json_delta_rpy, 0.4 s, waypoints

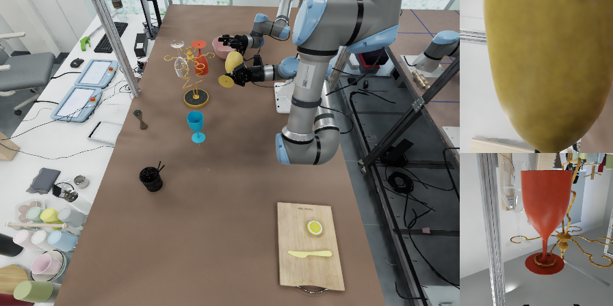R 450 -163 267, 74 59 33, -62 78 -1, 46. L 408 164 284, 99 9 -6, -5 -10 -99, 14. Camera 375 1109 1021, 1 -56 -83, -100 -3 1

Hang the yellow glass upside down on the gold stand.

{"left": {"position": {"x": 39.0, "y": -52.1, "z": 20.5}, "rotation": {"roll": 37.3, "pitch": -11.2, "yaw": -14.5}, "grip": 0.00}}
